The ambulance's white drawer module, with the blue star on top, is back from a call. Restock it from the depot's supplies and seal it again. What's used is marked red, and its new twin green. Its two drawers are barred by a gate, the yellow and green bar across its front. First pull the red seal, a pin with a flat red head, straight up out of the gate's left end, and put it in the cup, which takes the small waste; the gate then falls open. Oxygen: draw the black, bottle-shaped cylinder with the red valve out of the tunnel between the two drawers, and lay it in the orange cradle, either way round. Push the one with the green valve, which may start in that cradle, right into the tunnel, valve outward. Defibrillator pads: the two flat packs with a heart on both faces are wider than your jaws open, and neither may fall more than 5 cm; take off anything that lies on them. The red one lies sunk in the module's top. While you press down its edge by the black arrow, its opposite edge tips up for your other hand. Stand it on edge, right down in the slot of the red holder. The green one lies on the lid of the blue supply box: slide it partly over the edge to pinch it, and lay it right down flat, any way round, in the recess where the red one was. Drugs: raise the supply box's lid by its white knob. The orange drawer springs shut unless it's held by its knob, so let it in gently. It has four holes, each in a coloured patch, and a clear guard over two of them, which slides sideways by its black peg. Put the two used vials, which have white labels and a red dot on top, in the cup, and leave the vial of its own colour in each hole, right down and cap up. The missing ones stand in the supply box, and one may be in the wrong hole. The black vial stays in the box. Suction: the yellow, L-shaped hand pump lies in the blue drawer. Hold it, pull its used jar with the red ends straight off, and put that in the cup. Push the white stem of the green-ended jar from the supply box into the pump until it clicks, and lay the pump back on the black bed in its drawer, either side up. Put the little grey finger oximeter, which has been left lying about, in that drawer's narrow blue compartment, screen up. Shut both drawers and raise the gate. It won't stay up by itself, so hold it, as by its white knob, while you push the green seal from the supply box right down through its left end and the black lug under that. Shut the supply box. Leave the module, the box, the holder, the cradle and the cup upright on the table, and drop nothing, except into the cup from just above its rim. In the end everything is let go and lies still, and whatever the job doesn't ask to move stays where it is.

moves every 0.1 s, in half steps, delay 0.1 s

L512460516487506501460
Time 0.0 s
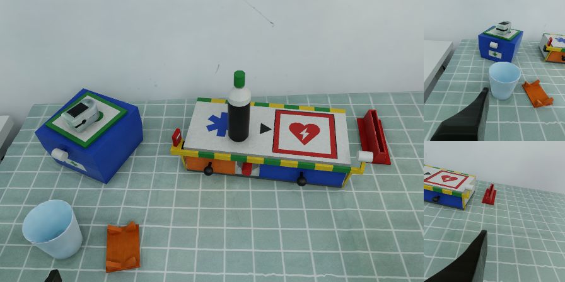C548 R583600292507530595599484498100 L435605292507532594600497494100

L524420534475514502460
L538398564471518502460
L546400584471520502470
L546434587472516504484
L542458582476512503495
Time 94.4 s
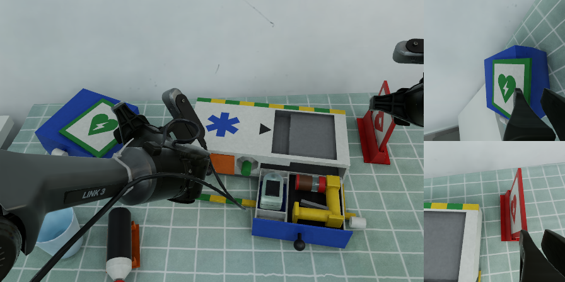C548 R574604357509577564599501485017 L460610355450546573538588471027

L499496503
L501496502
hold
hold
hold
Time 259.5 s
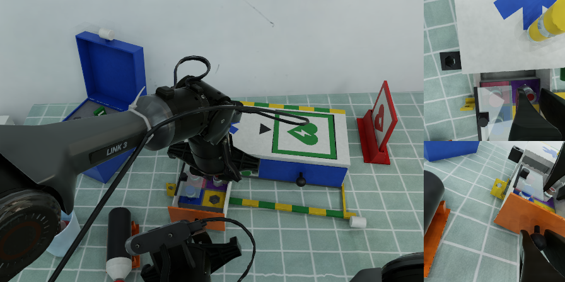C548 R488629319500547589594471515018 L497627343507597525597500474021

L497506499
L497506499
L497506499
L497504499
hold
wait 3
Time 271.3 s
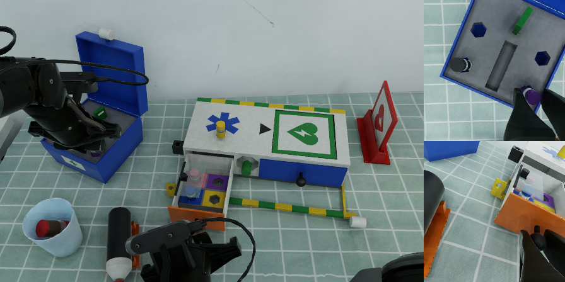C548 R488629319500547589594471515018 L441619355503594533600499491027

hold
hold
hold
L500500500501498502472
L500500500501498502472
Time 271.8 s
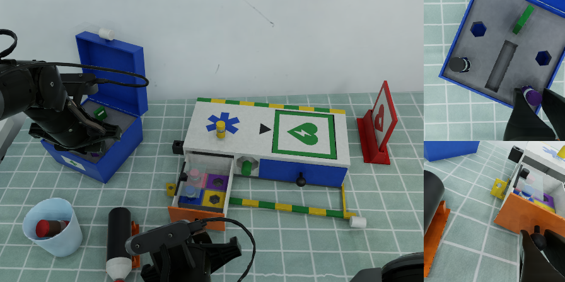C548 R488629319500547589594471515018 L441619355503594534600500491015

L500500500500500500485
L500500500500500500485
L500500500500500500485
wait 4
L500468500
L499436498
L526422500503502498490
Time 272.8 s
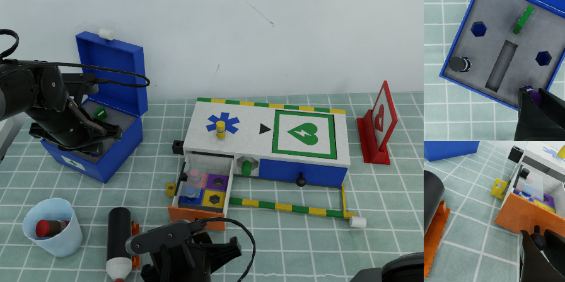C548 R488629319500547589594471515018 L441618355503594533600500492015

L553416502508502497490
L578436500511502498490
L587456495510502496490
L584468494510500496490
L581468494510500496490
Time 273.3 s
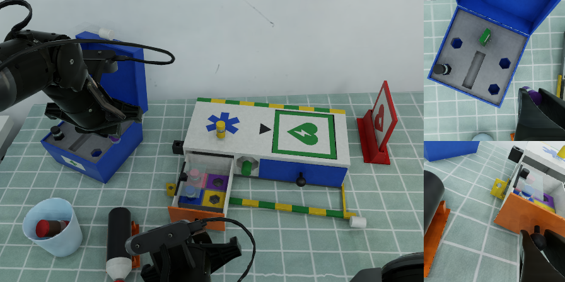C548 R488629319500547589594471515018 L456608354505593537599499489015

L583466493511500495490
L581464494513502494490
L582464491514502491490
L582462488515502490490
L582460488515502490490
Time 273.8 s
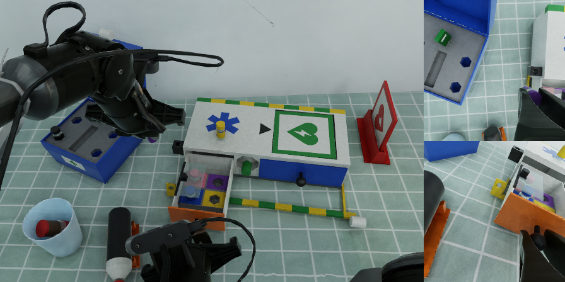C548 R488629319500547589594471515018 L473606351508591541599497487015

L582462484514502489490
L583462481514502489490
L582462479513502487490
L577486480506502491490
L571510481502502496490
